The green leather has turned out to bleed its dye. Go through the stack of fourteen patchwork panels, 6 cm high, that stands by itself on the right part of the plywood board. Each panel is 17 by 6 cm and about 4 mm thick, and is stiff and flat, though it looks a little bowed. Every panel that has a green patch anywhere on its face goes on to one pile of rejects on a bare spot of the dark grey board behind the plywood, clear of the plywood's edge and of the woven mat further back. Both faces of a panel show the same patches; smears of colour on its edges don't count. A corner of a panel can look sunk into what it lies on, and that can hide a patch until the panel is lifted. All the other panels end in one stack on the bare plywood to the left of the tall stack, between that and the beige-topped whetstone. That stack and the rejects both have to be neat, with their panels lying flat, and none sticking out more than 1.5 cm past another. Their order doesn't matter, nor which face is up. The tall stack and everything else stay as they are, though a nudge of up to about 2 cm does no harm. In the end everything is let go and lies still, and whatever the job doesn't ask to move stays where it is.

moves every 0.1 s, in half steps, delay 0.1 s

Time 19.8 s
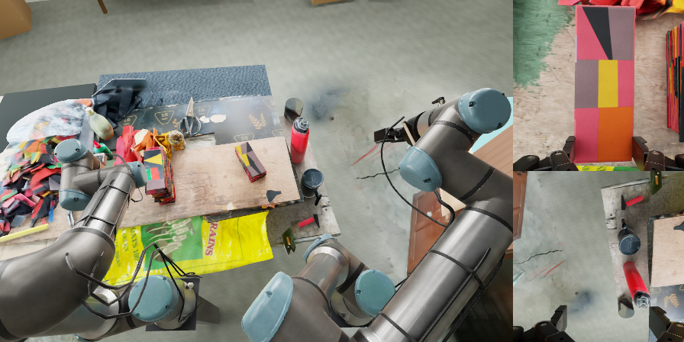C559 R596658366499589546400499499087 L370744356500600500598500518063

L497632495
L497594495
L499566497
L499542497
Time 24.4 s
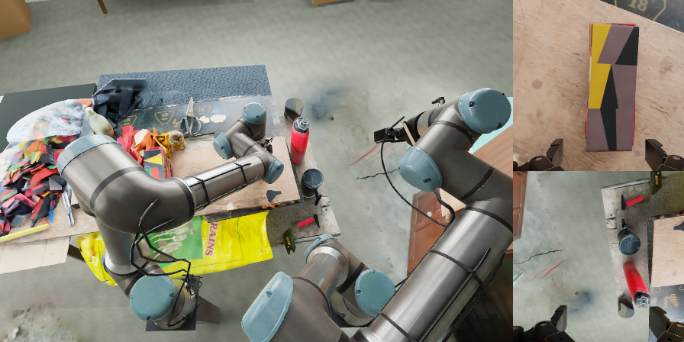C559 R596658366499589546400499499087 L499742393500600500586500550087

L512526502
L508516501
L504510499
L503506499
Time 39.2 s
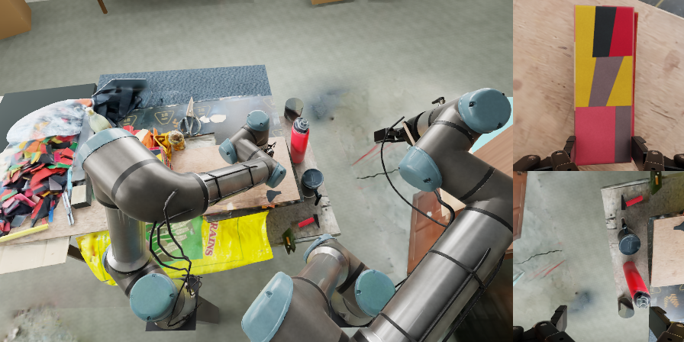C559 R596658366499589546400499499087 L501750394500600499587501550062

L500474500500500500495
L500458500
L500446500
L502448501
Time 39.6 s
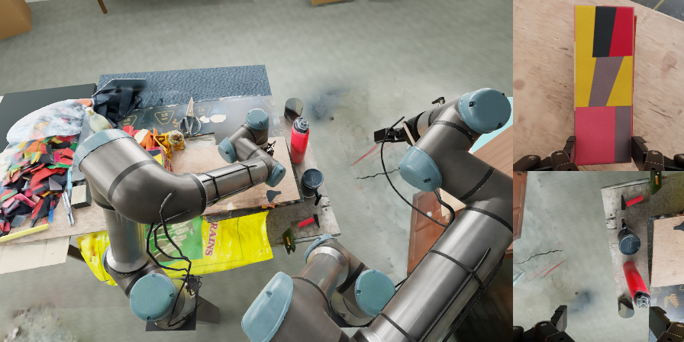C559 R596658366499589546400499499087 L501747394500600499587500550062

L502456501
L502470501
L502482501
L502490501
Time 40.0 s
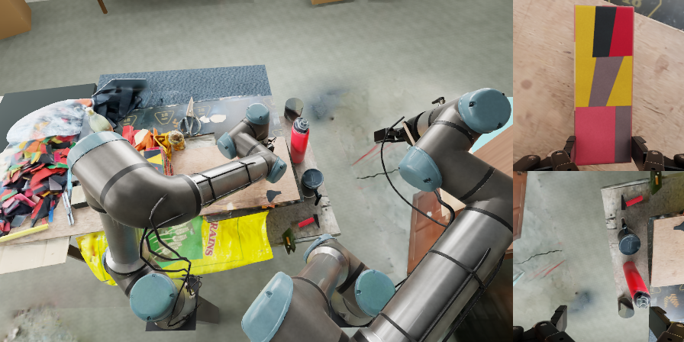C559 R596658366499589546400499499087 L501742394500600499587501550062

L502496501
hold
hold
hold
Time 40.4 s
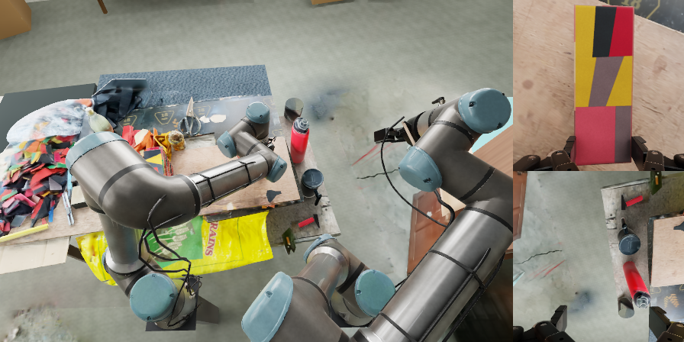C559 R596658366499589546400499499087 L501741394500600499587501550062

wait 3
L487486496500500500468
L473470491
L425446478
L381428466500502500490
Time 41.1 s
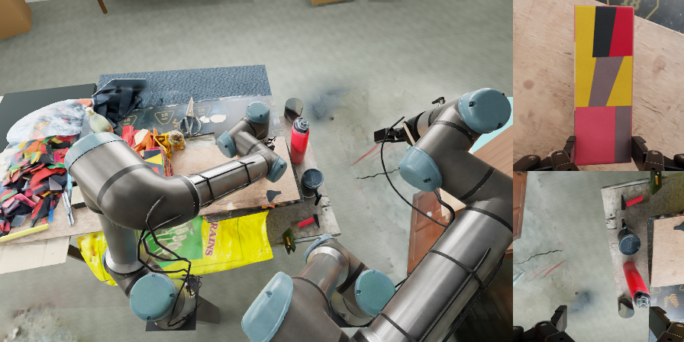C559 R596658366499589546400499499087 L499739394500600499587500550062

L339414452500506500490
L312408444500510500490
L295404438500514500490
L286402435500516500490
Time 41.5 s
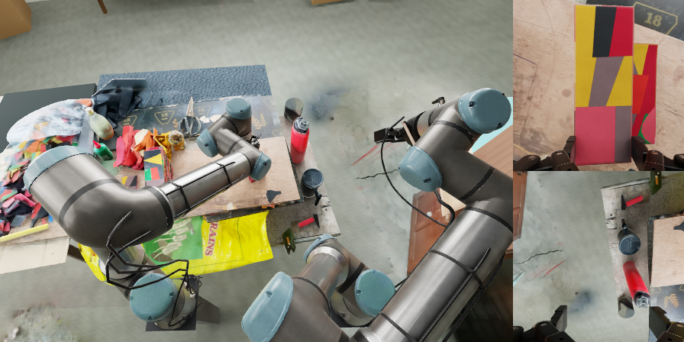C559 R596658366499589546400499499087 L480729389500600500588500547062

L280404431500516500490
L279406431500516500490
L275412430500516500490
L273418427500516500490
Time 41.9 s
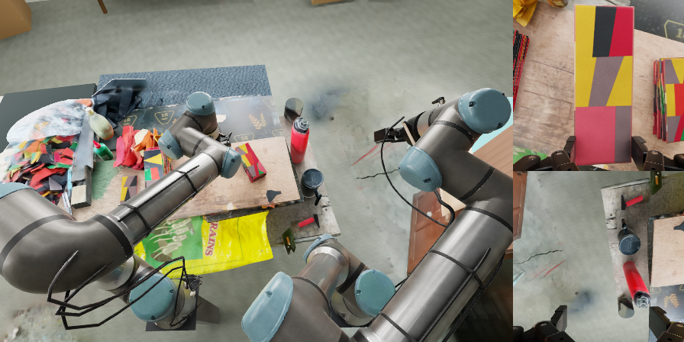C559 R596658366499589546400499499087 L454717381500600500591500541062

L270430426500516500490
L268438425500516500490
L266452425500516500490
L264462424500516500490
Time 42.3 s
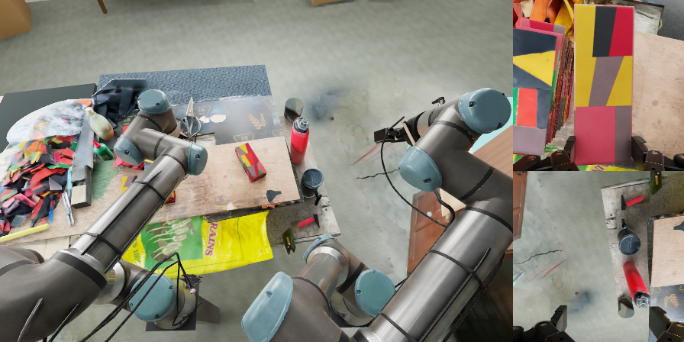C559 R596658366499589546400499499087 L427709373500600500594500535062

L262480423500516500490
L262492423500518500490
L268526423500518500490
L274554425500518500490
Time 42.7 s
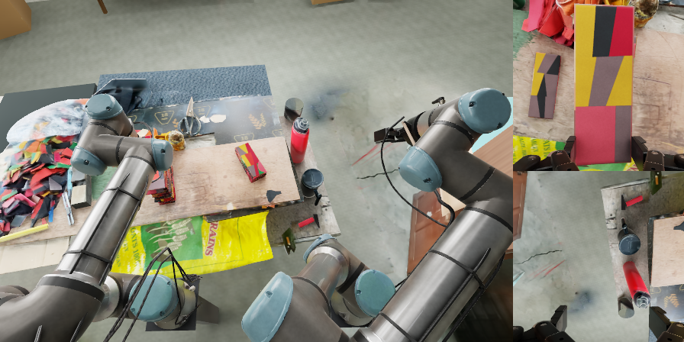C559 R596658366499589546400499499087 L398706365500600500596500528062

L305604435500516500490
L333648444498516499490
L381688458498514499490
L421714470498512499490
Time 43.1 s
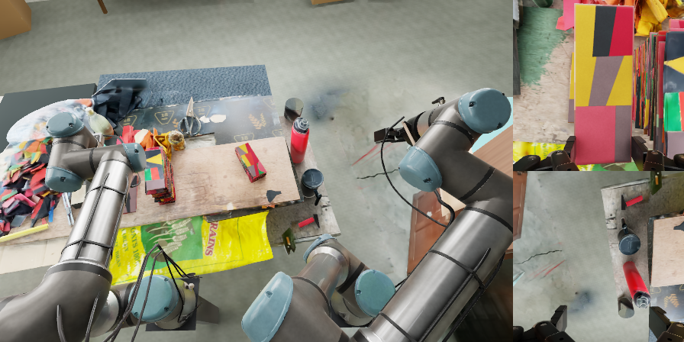C559 R596658366499589546400499499087 L375719358500600500598500521062

L456720480500508500490
L477718486
L489684488
L495650490
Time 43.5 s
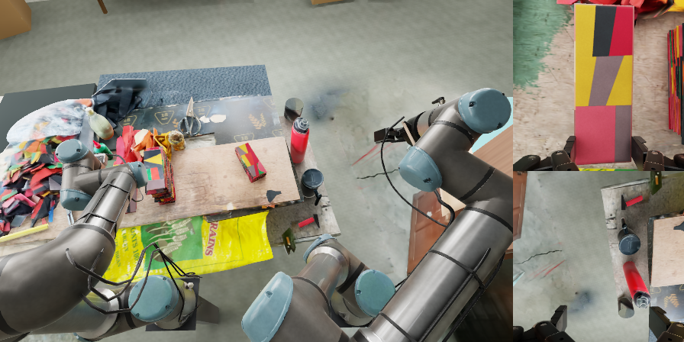C559 R596658366499589546400499499087 L370745356500600500598500518062

L499608491
L500576494
L499546496
L499528496
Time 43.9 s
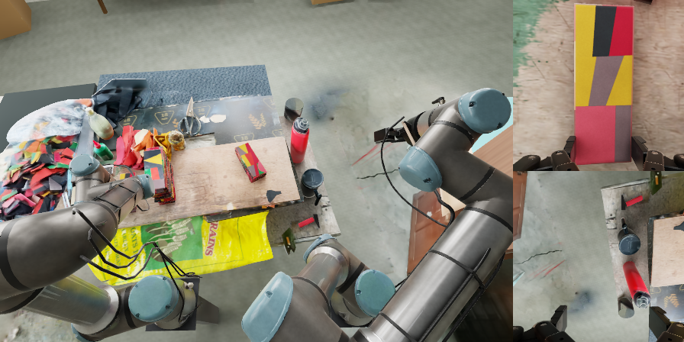C559 R596658366499589546400499499087 L370758356500600500598500517062

L499514496
L499508496
L499504496
L499502497
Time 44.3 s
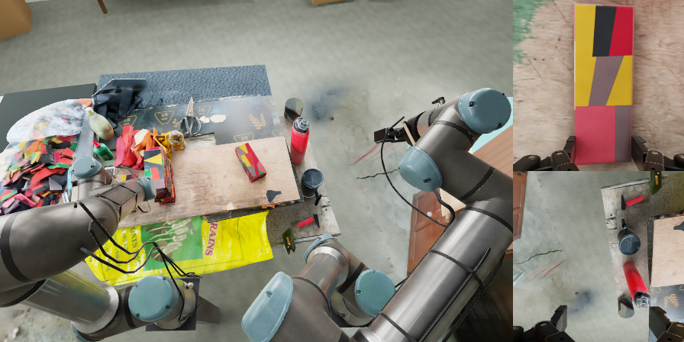C559 R596658366499589546400499499087 L370759356500600500598500517062

hold
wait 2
L500500500500500500525
L500498500500500500525
L500478500500500500525
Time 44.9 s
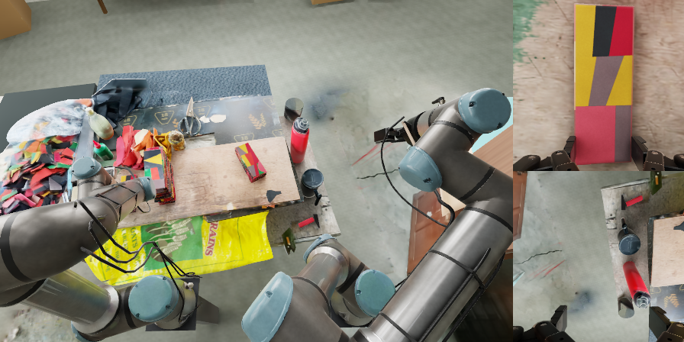C559 R596658366499589546400499499087 L370760355500600500598500518062

L500460500500500500525
L500406500500498500524
L501360503500498500508
L503318503500494500500
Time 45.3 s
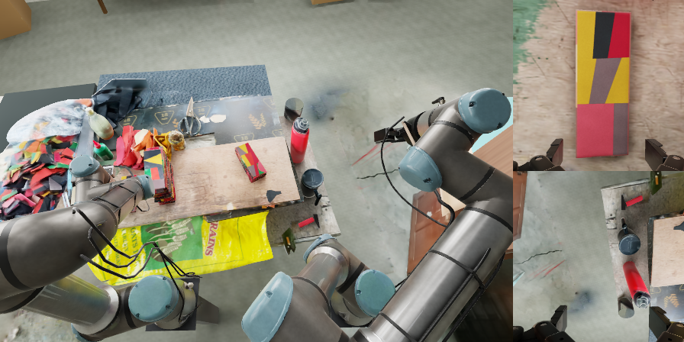C559 R596658366499589546400499499087 L370753355500600500598500518086

L507288504500490500500
L532278510500488500500
L558276516500486500500
L605304527502486501500
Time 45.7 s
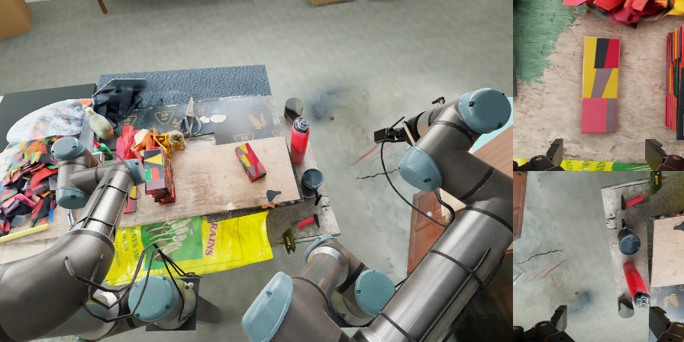C559 R596658366499589546400499499087 L372729356500600499598500522087

L643332540502484501500
L679378549502484501500
L704418557502484501500
L720454560500484500500
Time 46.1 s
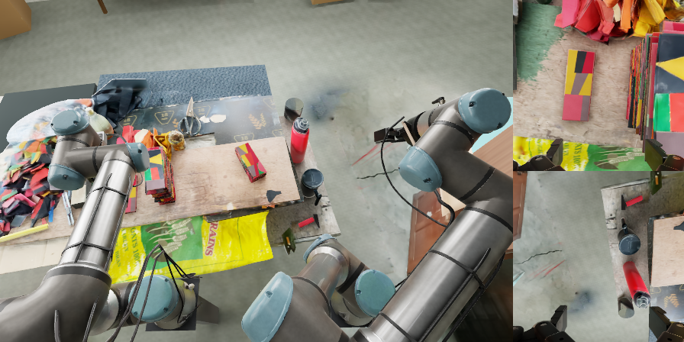C559 R596658366499589546400499499087 L389710361500600500596500528087

L728482563500484500500
L732504564500484500500
L733520565500484500500
L731536566500484500500
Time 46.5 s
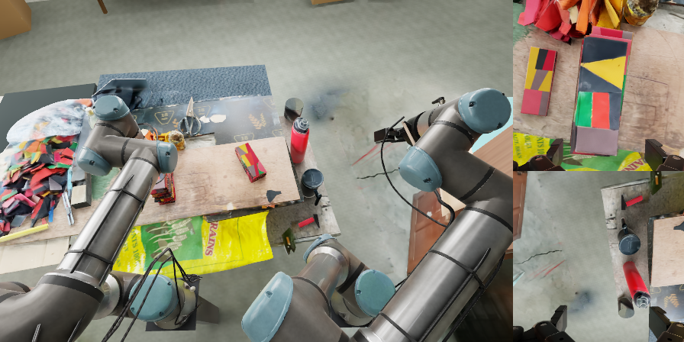C559 R596658366499589546400499499087 L416709369500600499594500535087

L731548566502484501500
L730562563502484501500
L728572563502486501500
L724582562500486500500
